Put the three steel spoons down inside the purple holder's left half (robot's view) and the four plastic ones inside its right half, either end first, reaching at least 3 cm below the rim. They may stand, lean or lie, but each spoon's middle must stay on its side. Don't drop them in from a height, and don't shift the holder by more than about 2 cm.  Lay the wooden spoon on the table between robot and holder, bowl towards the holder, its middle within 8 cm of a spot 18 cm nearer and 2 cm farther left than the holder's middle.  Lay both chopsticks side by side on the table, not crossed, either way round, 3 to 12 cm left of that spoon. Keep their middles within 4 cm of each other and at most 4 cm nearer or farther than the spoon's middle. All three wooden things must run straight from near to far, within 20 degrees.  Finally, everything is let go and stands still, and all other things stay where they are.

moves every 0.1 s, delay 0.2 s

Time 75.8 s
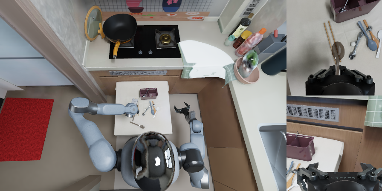C570 R592804343475555580595501530103e596750196 L486812323506598518596499473011e406692299

L513491523506500499490
L513491525506500499490
L517490528507499499490
L521488534509499499490e512509506
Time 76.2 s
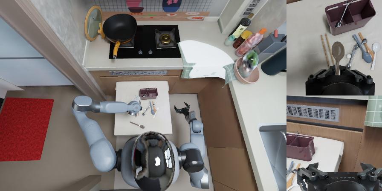C570 R592804343475555580595501530103e596750196 L493809333508596526597499474011e410692303

L513492524506500500490e507509503
L513495520505500499490
L517493527507499499490
L522491532508499498490
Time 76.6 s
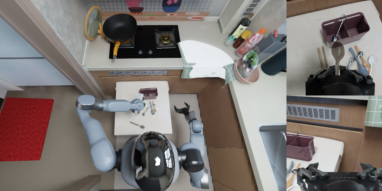C570 R592804343475555580595501530103e596750196 L500805343509594534597500475011e415694305

L513494522505499499490
L512495522505499499490
L518494527507499499490
L522493532509499499490e517513505
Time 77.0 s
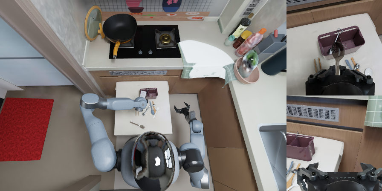C570 R592804343475555580595501530103e596750196 L507802352511590541597499477011e420696308

L513496522506500499490e510512502
L512498521505499499490
L517496528508499499490
L523494532509499498490
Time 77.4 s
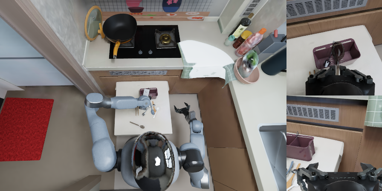C570 R592804343475555580595501530103e596750196 L515801361512586549597499477011e425699310

L513498522506499499490
L513498523507499499490e512514500
L517499528510499499490e516519500
L521500530511498498490
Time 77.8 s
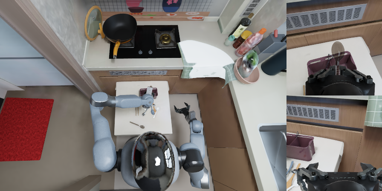C570 R592804343475555580595501530103e596750196 L522799372513581558598500478011e432701312

L512501521507498499490
L511504522510498499490
L516507528516498498490
L513510516511499499490e515527493
